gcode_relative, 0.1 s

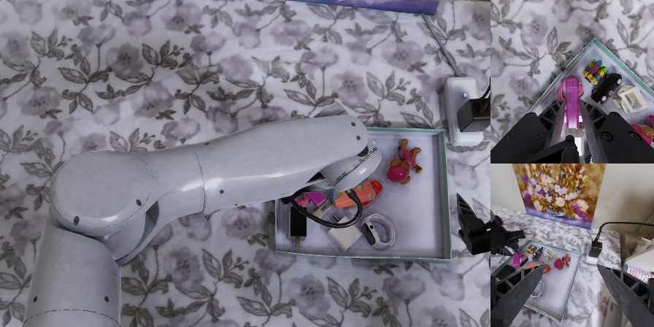R 360 -299 205, 80 22 -56, 28 -96 2, 78. L 408 -54 67, 10 9 -99, 66 -75 0, 21. Camera 97 40 1091, 32 1 -95, 3 -100 0

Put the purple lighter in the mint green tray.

T2 G91 G1 X0.4 Y0.0 Z-4.2 A0.0 B0.0 C0.0 S0.0
